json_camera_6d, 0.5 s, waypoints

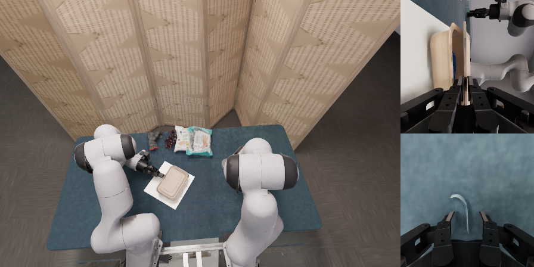R 312 285 1261, -1 57 82, 100 -1 2, 36. L -229 252 1226, 90 42 -10, 14 -50 -85, 7. Camera 1223, 1 -57 -82
{"right": {"position": [0.312, 0.285, 1.261], "rotation": [-0.019, -0.825, 0.565, 1.000, -0.009, 0.021], "gripper": 0.036}, "left": {"position": [-0.229, 0.252, 1.226], "rotation": [0.412, -0.754, 0.511, 0.136, -0.503, -0.853], "gripper": 0.007}}

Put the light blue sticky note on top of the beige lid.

{"right": {"position": [0.312, 0.285, 1.260], "rotation": [-0.013, -0.823, 0.567, 1.000, -0.002, 0.020], "gripper": 0.000}, "left": {"position": [-0.229, 0.251, 1.226], "rotation": [0.413, -0.755, 0.509, 0.137, -0.501, -0.855], "gripper": 0.018}}
